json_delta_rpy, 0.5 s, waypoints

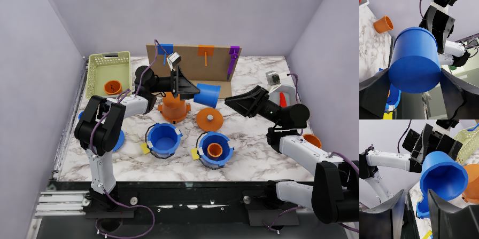R 276 -132 292, 46 86 23, 72 -20 -67, 35. L 342 -21 254, -2 -99 10, -35 10 93, 71. Camera -109 44 852, 49 -1 -87, -1 -100 0

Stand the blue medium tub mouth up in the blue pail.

{"right": {"position": {"x": 2.5, "y": -0.1, "z": -9.0}, "rotation": {"roll": -0.4, "pitch": 2.6, "yaw": -1.4}}, "left": {"position": {"x": 0.7, "y": -1.2, "z": 5.3}, "rotation": {"roll": -0.4, "pitch": -0.6, "yaw": 0.0}, "grip": 0.34}}
